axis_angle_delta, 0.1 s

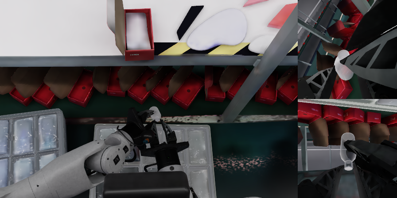R 357 -59 180, 97 17 -15, -17 99 1, 22. L 392 -50 153, 68 -60 -43, -67 -25 -70, 33. Camera 1 13 1117, 42 -4 -90, -2 -100 4

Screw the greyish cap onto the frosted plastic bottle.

right gripper: 2.3
left position: 0.5 0.6 0.0; rotation: -0.17 0.96 0.21 1.4; gripper: 0.0
